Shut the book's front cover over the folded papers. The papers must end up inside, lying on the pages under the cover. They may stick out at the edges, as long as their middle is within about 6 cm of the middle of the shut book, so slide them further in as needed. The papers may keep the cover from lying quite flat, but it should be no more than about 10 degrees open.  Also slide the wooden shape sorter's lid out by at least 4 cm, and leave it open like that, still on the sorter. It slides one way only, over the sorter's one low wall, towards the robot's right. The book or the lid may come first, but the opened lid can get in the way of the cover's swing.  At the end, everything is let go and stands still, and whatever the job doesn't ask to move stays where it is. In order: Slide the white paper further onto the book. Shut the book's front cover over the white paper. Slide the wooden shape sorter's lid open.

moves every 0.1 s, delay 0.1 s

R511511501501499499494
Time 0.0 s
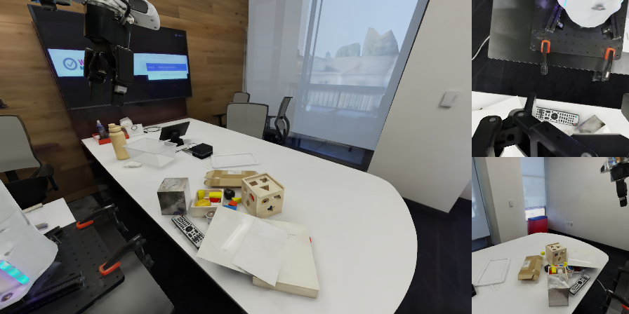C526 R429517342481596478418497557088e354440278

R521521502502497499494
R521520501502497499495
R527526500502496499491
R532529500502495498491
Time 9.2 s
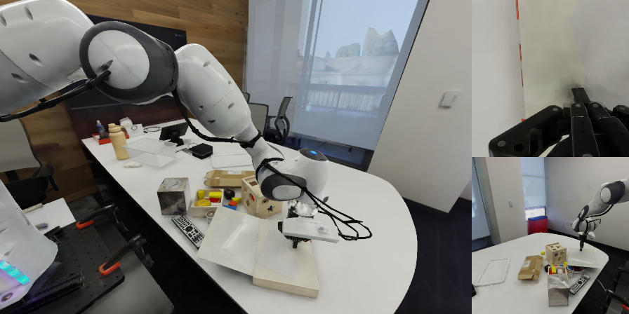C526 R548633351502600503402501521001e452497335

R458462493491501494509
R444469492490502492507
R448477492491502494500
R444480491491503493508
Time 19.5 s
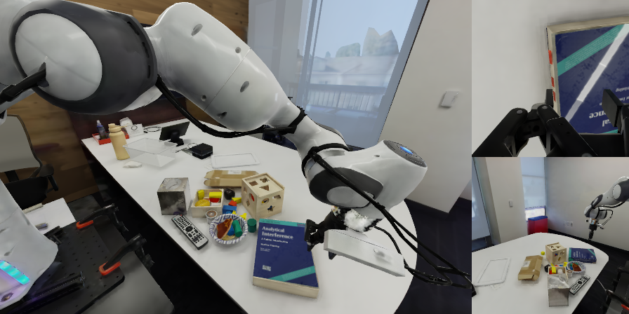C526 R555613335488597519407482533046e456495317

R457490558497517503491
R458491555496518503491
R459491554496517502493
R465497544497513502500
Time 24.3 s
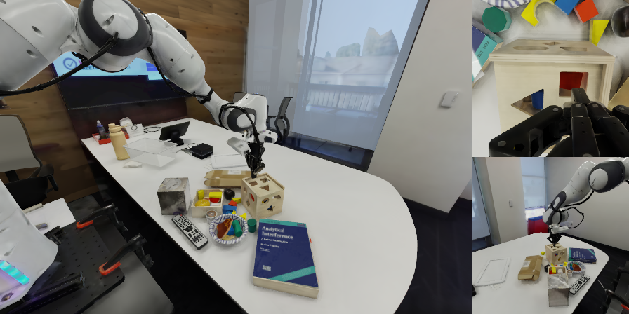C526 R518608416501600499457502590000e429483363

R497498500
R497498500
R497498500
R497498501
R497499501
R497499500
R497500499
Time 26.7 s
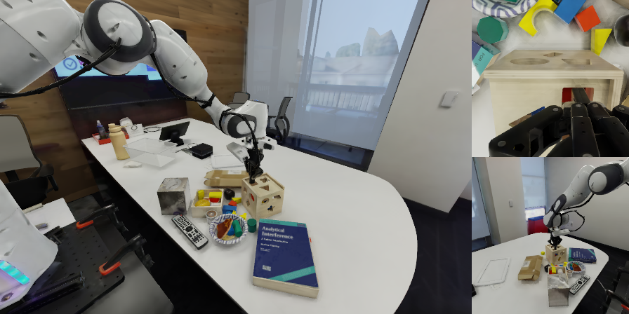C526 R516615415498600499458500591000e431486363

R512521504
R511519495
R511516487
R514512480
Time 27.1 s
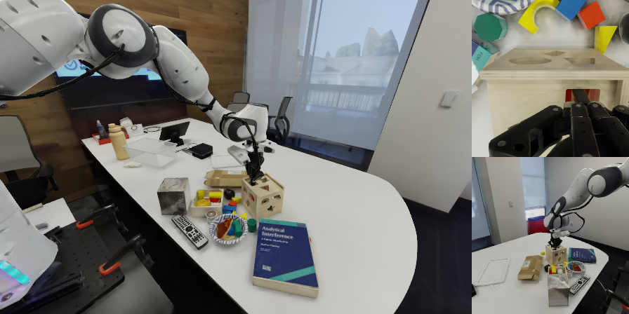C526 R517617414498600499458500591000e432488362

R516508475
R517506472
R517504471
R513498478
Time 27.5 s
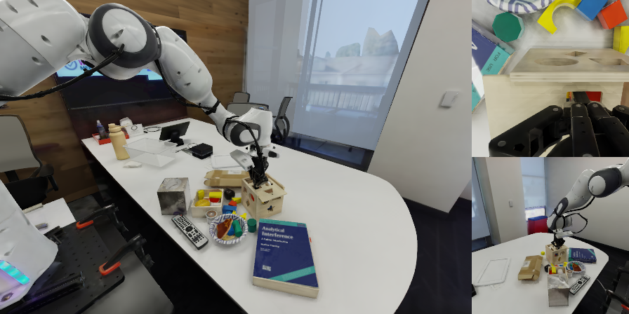C526 R521619406499600499458500591000e434488360

R508492486
R504484495
R501477499
R500466500500500499514
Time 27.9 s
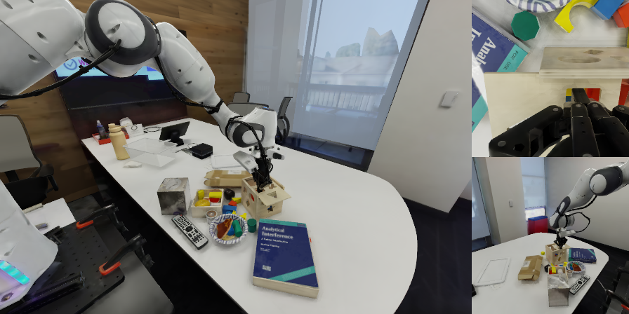C526 R524616403499600500459500591000e434485358

R499457499500500499506
R498445497499500500540
R496436495498500500540
R496435493497499500540
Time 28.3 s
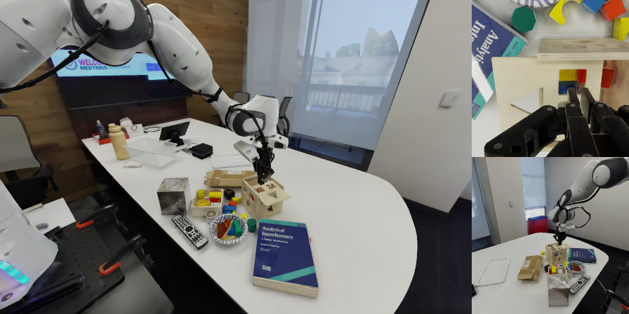C526 R525602405500600503459497591019e432478356

R495437492496500500540
R495459492496500500540
R496479492496500500540
R497495491495501499540
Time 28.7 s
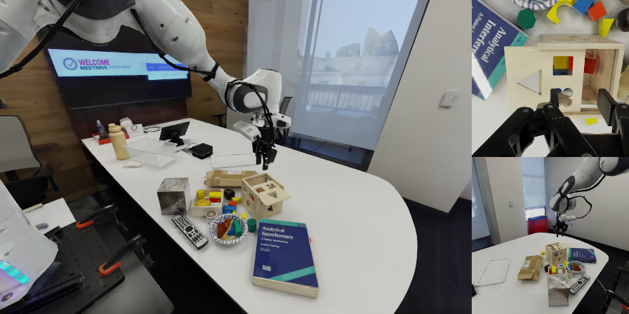C526 R524586405499600504458496591054e429469353

R499503492495501499534
R500504493495501499525
R502502494496501498516
R503500496496501498507
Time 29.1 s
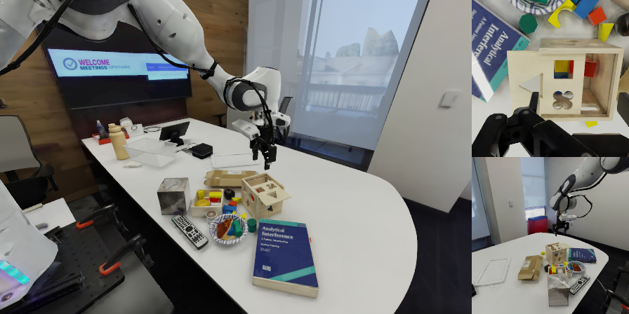C526 R523586403499600502458498591088e428468353

R503500498497501499500
R502500500
R502501500
R502501500
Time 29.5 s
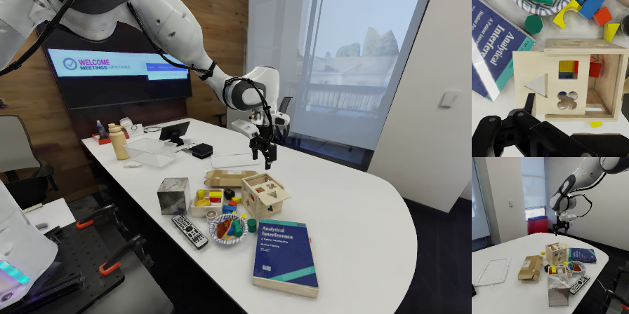C526 R523586402500600500458500591088e427468353

R502501501
R502501501
R502501502
R502501502
R502501502
R502501502
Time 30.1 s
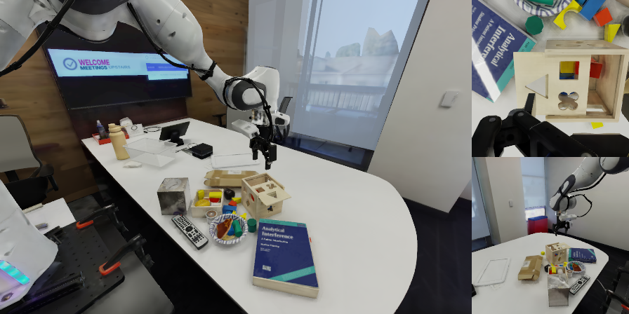C526 R523586402500600499459500591088e427468354

R502501501
hold
hold
hold
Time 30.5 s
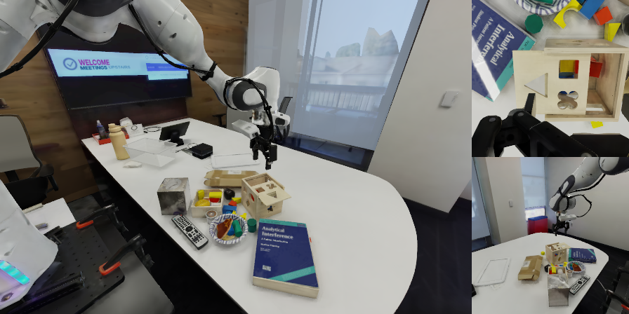C526 R523586403500600499458501591088e427469354

hold
hold
hold
hold
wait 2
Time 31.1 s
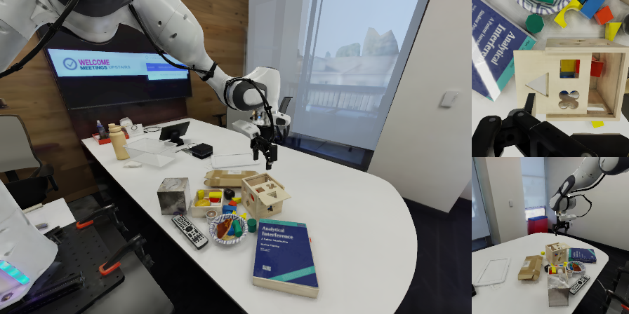C526 R524586402500600499459501591088e428469354

hold
hold
hold
hold
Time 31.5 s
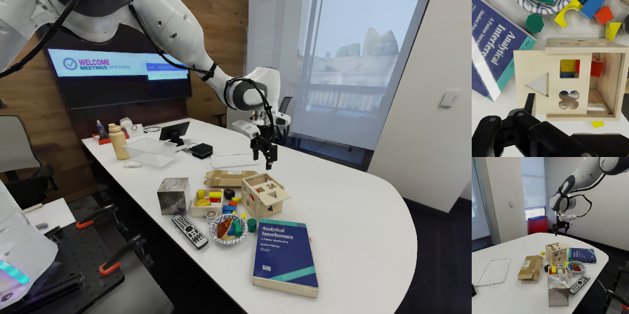C526 R524586402500600499459501591088e428469354

hold
hold
hold
hold
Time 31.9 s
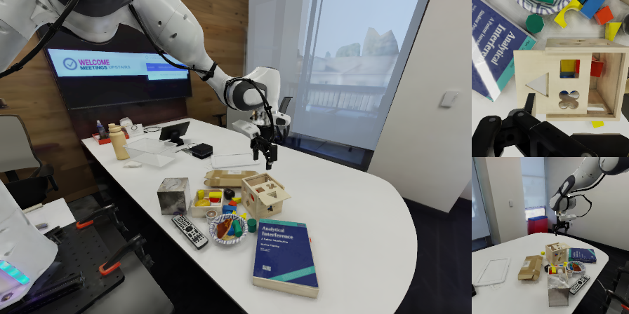C526 R524586402500600499459501591088e428469354

hold
hold
hold
hold
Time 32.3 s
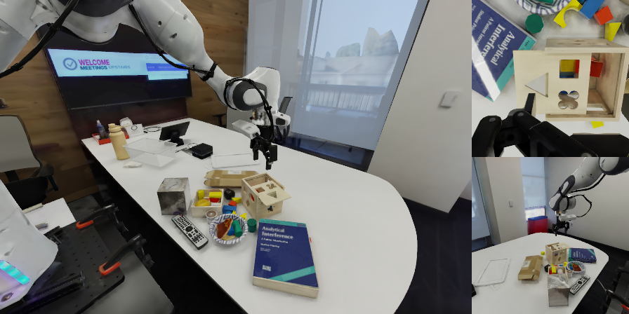C526 R524586403500600499459501591088e428469354

done
